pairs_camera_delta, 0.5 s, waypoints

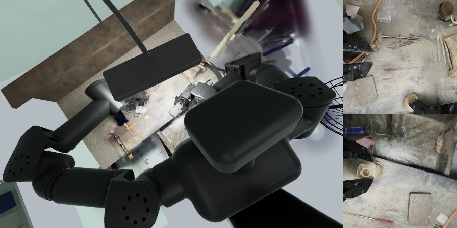R 49 -55 808, -12 20 97, -78 -62 4, 37. L -161 -117 747, 28 -12 95, 57 82 -7, 24. Camera 854, 0 -8 -100

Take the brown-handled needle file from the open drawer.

R: position x=+16 y=-23 z=-34 rotation rx=-4.1 ry=-3.5 rz=+2.5 grip=+1 | L: position x=+0 y=+0 z=+0 rotation rx=+0.0 ry=+0.0 rz=+0.0 grip=+1
